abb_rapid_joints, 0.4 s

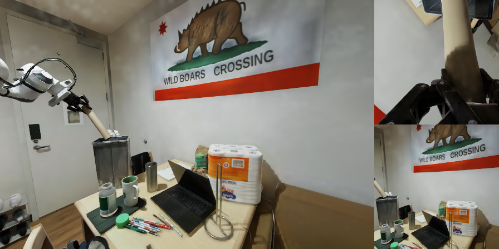R joints 61 27 -6 -65 -39 118 10, 551 593 565, 74 4 -67, -56 60 -58, 43. Camera 299 -544 565, 75 66 -11, 66 -75 -1
MoveAbsJ [60.5,27.3,-5.9,-64.7,-39.2,118.1,10.4], vmax, fine, tool0;
g_MoveTo 43.3;

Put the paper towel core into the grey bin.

MoveAbsJ [58.7,27.2,-5.4,-74.3,-42.9,126.5,1.9], vmax, fine, tool0;
g_MoveTo 3.0;
